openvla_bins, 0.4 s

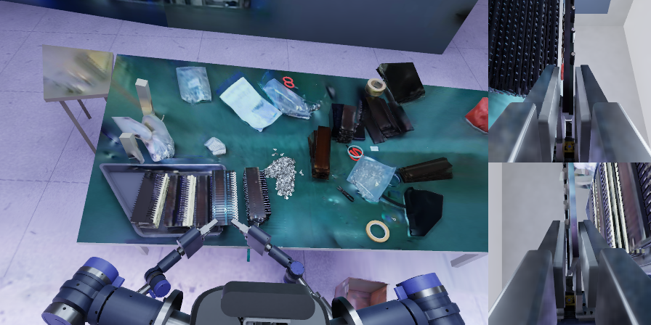R -41 253 1253, -79 -51 34, -2 57 82, 8. L -125 254 1248, 72 -56 42, 3 -57 -82, 9. Camera 1339, 2 -56 -83

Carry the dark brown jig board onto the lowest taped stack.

112 129 132 123 127 128 6 112 129 132 124 128 127 7
